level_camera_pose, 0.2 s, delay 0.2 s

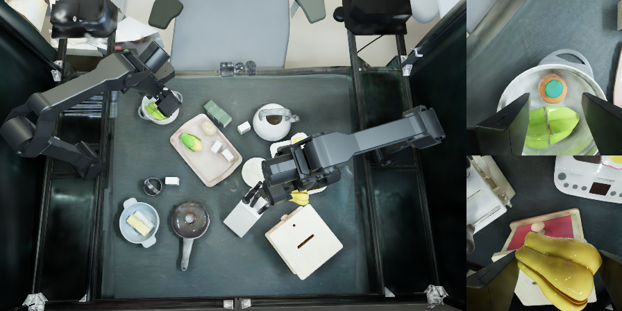R 166 810 75, 0 96 -28, 93 10 34, 55. L -217 900 389, 19 96 18, 66 0 -75, 41. Camera 1000, 0 98 21, 100 0 0
R542703269500596472593510534055 L446725347519596518566500425041

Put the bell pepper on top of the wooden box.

R549710240511596476590501544037 L446725347519596518566500425042
